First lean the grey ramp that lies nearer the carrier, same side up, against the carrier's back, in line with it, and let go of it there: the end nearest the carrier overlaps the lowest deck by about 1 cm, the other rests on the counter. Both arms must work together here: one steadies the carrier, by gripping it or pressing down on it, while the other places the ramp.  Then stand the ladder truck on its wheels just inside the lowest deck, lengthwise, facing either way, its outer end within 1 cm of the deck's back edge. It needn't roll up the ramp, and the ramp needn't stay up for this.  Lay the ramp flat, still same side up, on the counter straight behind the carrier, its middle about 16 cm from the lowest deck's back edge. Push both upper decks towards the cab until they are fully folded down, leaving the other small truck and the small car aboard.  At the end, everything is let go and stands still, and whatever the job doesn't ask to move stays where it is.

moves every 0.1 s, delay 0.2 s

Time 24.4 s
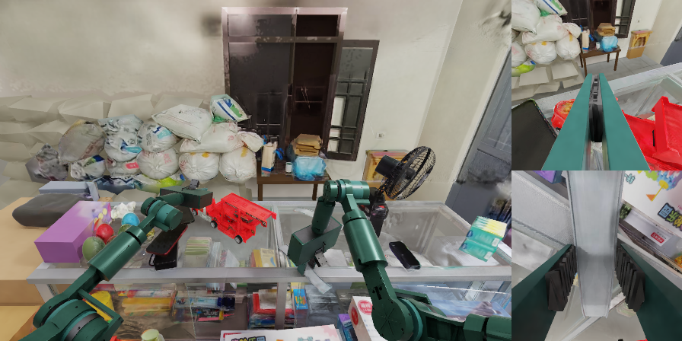C526 R539652387492599512416500446035e559601315 L451622454529537588595500469000e411610321 E500526

R500498500 L500502500
R500496500 L500504500
R496493502502497502500 L500506499
R491490503503494503500 L500507499
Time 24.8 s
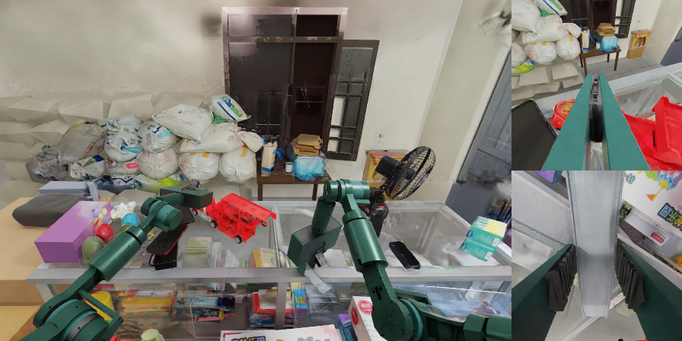C526 R539652387492599512416500446035e559601315 L451622454529537589595500469000e411610321 E500526

R483491506506489506500 L500508500
R477492509509485508500 L500507500
R475494510509486508500e511512500 L500505500
R475497510508487507500e514511502 L500505500
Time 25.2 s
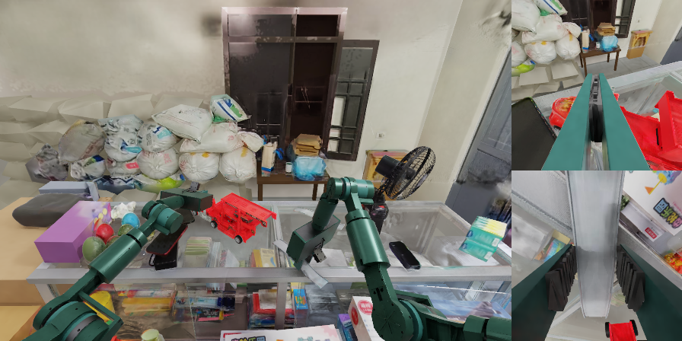C526 R534648389484597517423499436035e560602314 L451625454529537589595500469000e411611321 E500526

R481499510506491505500 L500505500
R486500509503495503500 L500505500
R491500506 L500504500
R496500504e508498506 L500504500
